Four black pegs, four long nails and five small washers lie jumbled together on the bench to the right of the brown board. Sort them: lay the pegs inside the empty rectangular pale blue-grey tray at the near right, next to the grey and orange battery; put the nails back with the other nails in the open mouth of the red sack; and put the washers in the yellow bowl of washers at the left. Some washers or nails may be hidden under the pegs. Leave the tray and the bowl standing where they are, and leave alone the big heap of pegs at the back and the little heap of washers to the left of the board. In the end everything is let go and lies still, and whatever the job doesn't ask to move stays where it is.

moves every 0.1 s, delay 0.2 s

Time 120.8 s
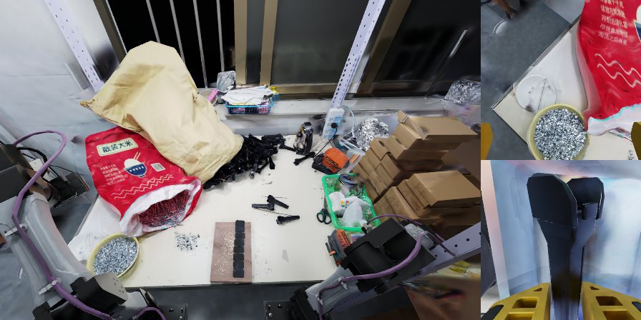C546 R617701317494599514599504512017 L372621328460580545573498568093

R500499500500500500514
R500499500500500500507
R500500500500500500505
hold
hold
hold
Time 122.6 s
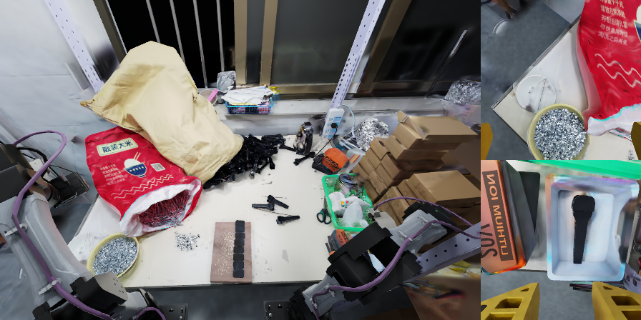C546 R611675318497599515599501513033 L372621328460580545573498568093

R456495513495527504500
R461496517495531503500
R465498518494534502500
R468498517494535500500
R471498518494536499500
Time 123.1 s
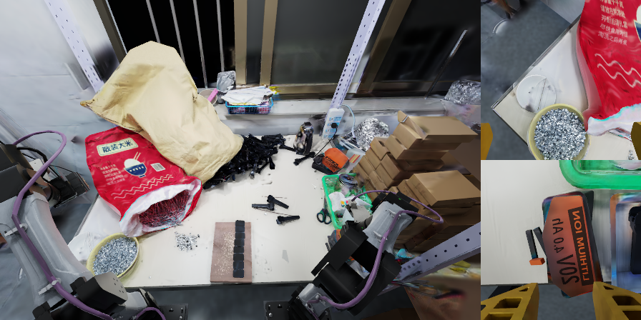C546 R592676325492599513599509495034 L372621328460580545573499568093

R474499520495536497500
R477500521496537496500
R478502522496537496500
R478505523495537496500
R478508524495536496500
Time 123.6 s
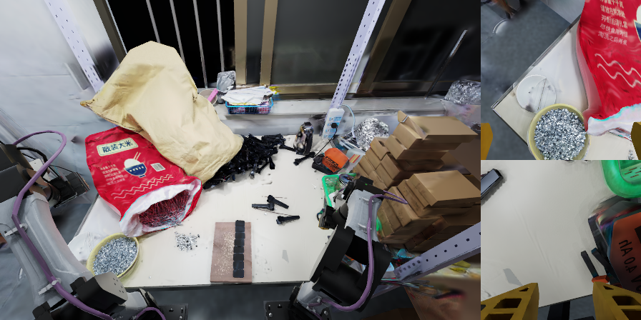C546 R578677334491599508591512461034 L372621328460580545573499568093

R479510526495536496500
R481508527496536495500
R482505529498536494500
R483503532499536493500
R482503534500536493500
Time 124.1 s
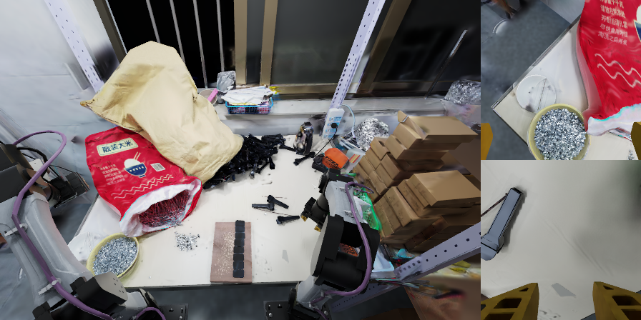C546 R565683341491600501572507431034 L372621328460580545573499568093

R483504533500535493500
R491502525500527493500
R494502522501525493500
R495502520501523493500
R494503520501521493500
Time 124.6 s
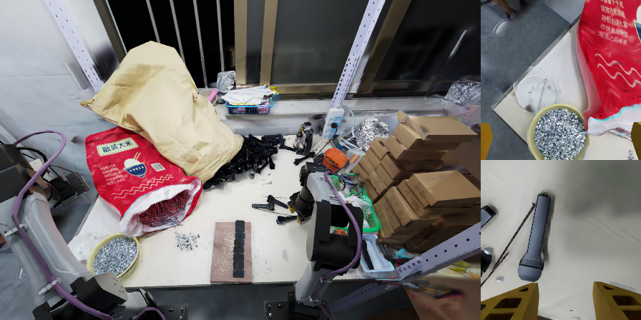C546 R555687350492600498545501411034 L372621328460580545573499568093

R495502518501517493500
R499503515502513494500
R503503513503509494500
R504503511503507494500
R504504509502505494500
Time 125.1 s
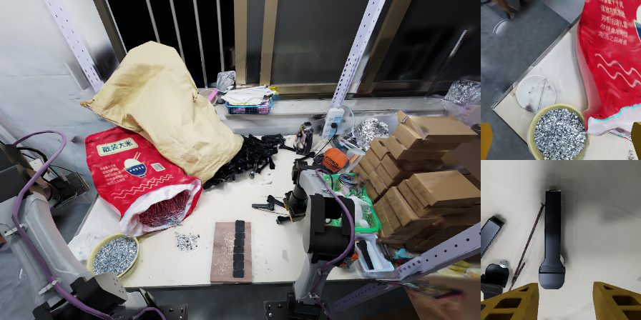C546 R551691354493600496527498404034 L372621328460580545573499568093

R504505507501503494500
R504507504501502494500
R505505503501502494500
R505505501500502494500
R505505501500502494500
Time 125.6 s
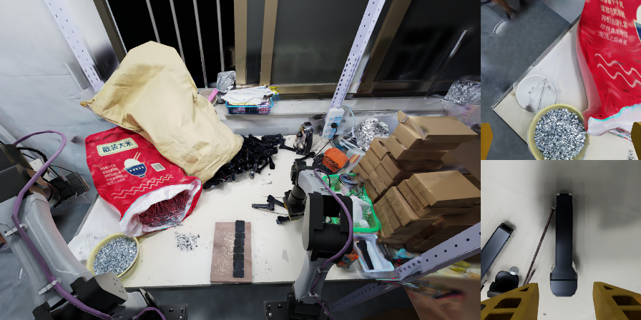C546 R550693356493600498524500403034 L372621328460580545573499568093

R505505500499502494500
R505504499499501494500
R505503499499501494500
R505502498499501494500
R505502498499501494500
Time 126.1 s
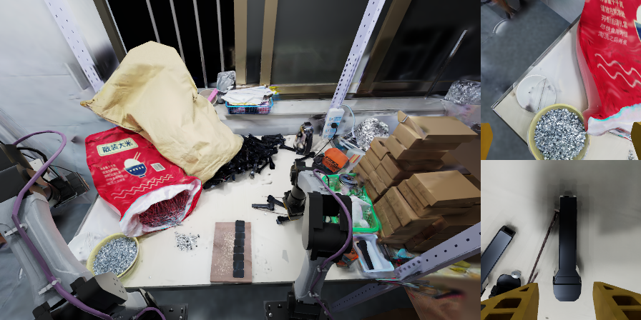C546 R550694357493600499523501403034 L372621328460580545573499568093

R505502498499501495500
R505501498499501495500
R504500499500501497500
R503500499
hold
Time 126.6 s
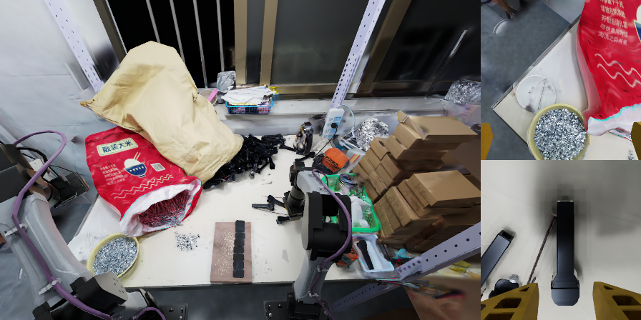C546 R551694356497600499523499403034 L372621328460580545573499568093

hold
hold
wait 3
R499505501
R499511501
R499515500
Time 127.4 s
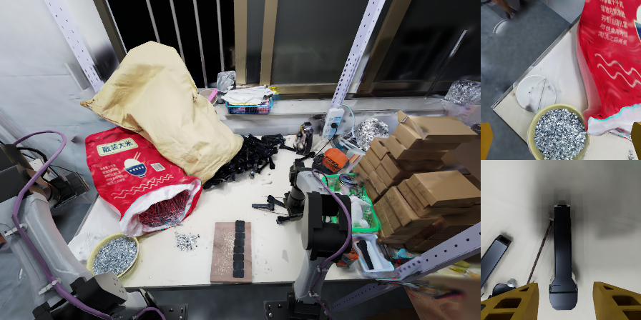C546 R552695356499600498522499402034 L372621328460580545573499568093

R499516501
R499516502
R498514503
R498513502
R498512502
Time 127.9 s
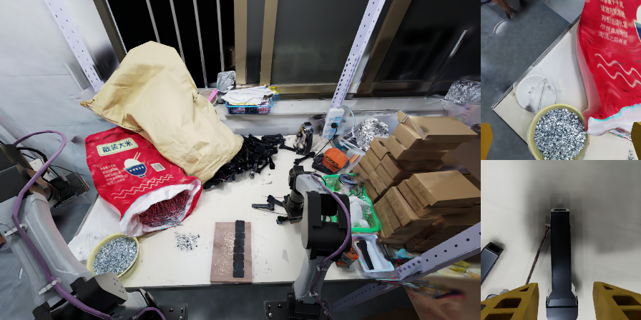C546 R552699356499600499522499402034 L372621328460580545573499568093

R498511501
R498510501
R498509501
R498507501
R498506500
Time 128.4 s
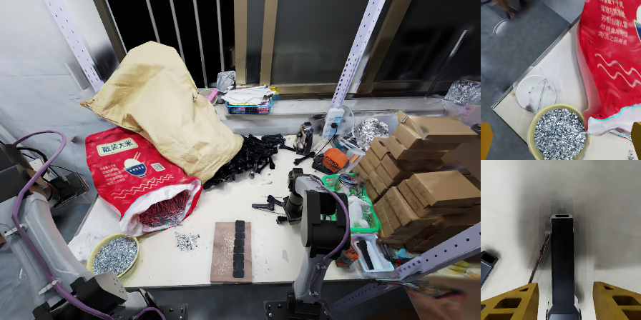C546 R552702356499600499522500402034 L372621328460580545573499568093

R498505500
R498504499
R498504499
R498504499
R498504499
R499502499
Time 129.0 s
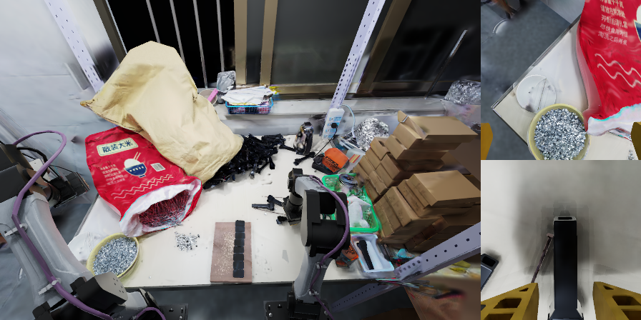C546 R552703356499600500522500402034 L372621328460580545573499568093

hold
hold
hold
R499500500500500500466
R499500500500500500466
R499500500500501500486
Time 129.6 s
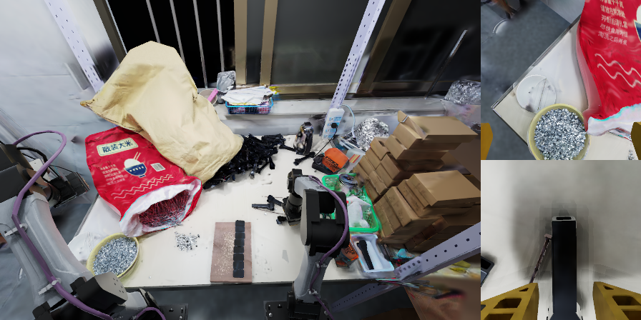C546 R551704356499600499522499402034 L372621328460580545573499568093

R499500500500500500488
R499500500500500500488
R500500500500500500488
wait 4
R500488500
R500475500
R502454499500497500490
R505433499501494500490
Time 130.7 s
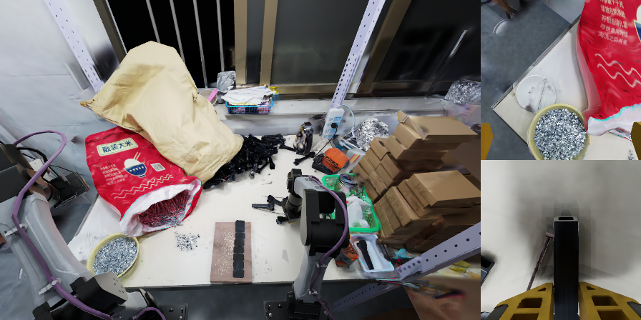C546 R551704356499600499522499402013 L372621328460580545573499568093

R511427496503486499490
R516430488503478498490
R523442478502473497490
R530450474500471496490
R535458472501469495490
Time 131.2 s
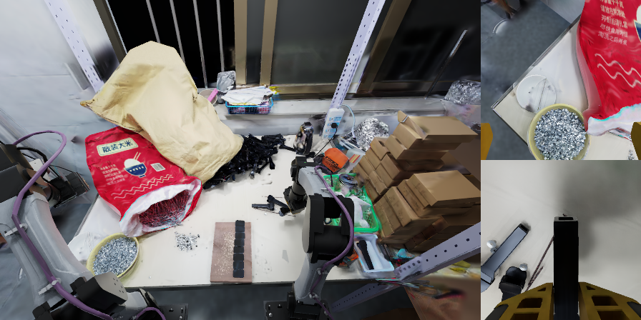C546 R553686358499600502533502406013 L372621328460580545573499568093

R538461473503468494490
R540468471504467493490
R540475469503466493490
R540485466501466492490
R540490466501465492490
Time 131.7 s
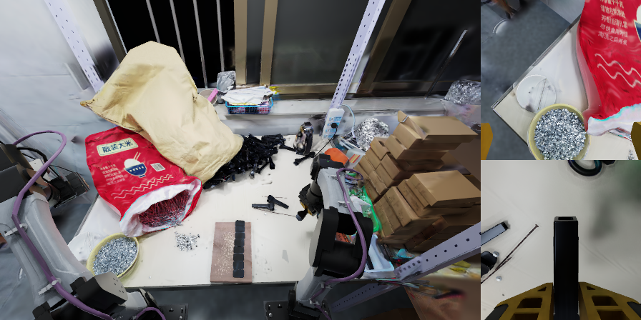C546 R567676350501600505561503421013 L372621328460580545573499568093

R540491467501465492490
R540489471503465492490
R541488475505464491490
R541489477505464490490
R541489479506464490490
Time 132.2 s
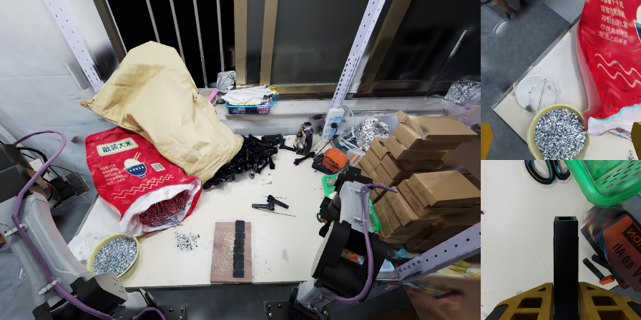C546 R582675337503600504584500446013 L372621328460580545573499568093

R540489480506464490490
R541489482506464490490
R541489483506464489490
R542489488506467490490
R543490493506470491490
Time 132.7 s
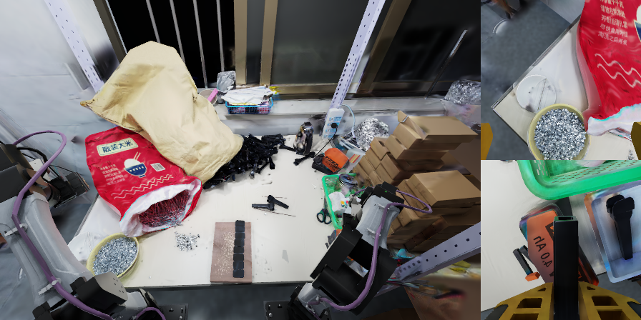C546 R597675325508600506597494478013 L372621328460580545573499568093

R545491497506472492490
R548497506506479494490
R549501512507485494490
R545503516507489495490
R533498515507492495490
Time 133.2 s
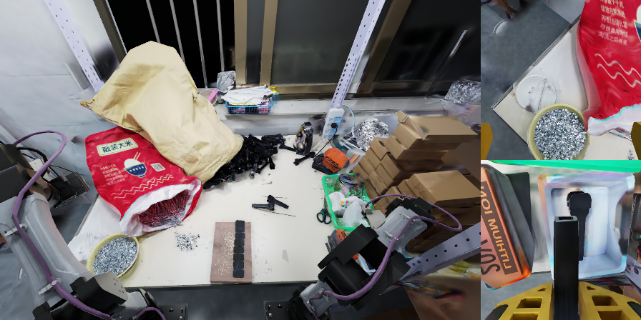C546 R612677319509599509599490504013 L372621328460580545573499568093

R524500513507494495490
R517502511507496495490
R515506510507497496490
R513509508506498497490
R509509506505498498490
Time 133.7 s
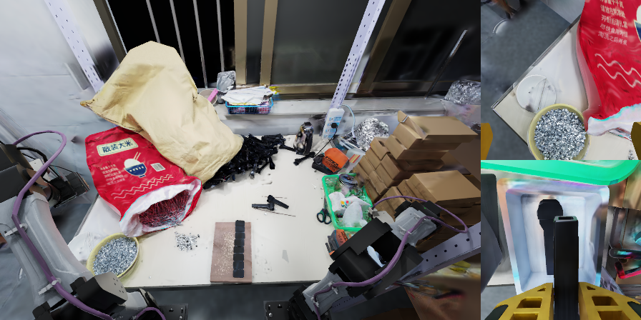C546 R621682321511599510599488509013 L372621328460580545573499568093

R508507506505498498490
R507505506505498498490
R506505506505498499490
R506506505505498499490
R505504505505498499490
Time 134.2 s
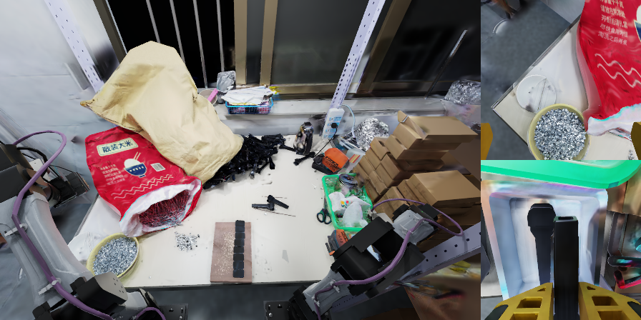C546 R623686322512599511599487509013 L372621328460580545573499568093

R505503505505498499490
R505502505505498499490
R505501505504498499490
R504500504504498499490
R504499504504498499490
